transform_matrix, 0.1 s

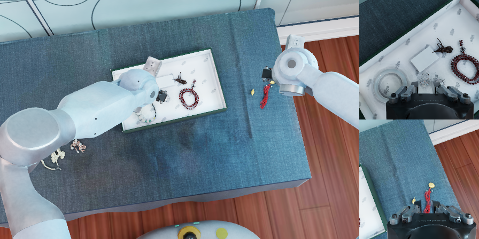R 544 -311 128, 27 -7 -96, -34 -94 -3, 20. L 587 31 25, 27 -15 -95, -54 -84 -1, 27. Camera 133 25 1274, 28 -4 -96, -14 -99 0
right matrix: 0.900 -0.341 0.270 0.544 -0.334 -0.940 -0.071 -0.311 0.278 -0.027 -0.960 0.128; gripper: 0.020
left matrix: 0.800 -0.538 0.266 0.587 -0.516 -0.843 -0.154 0.031 0.306 -0.014 -0.952 0.025; gripper: 0.027

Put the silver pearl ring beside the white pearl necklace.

right matrix: 0.900 -0.341 0.270 0.544 -0.335 -0.940 -0.069 -0.312 0.278 -0.028 -0.960 0.128
left matrix: 0.800 -0.539 0.263 0.586 -0.516 -0.842 -0.155 0.031 0.305 -0.012 -0.952 0.017; gripper: 0.028
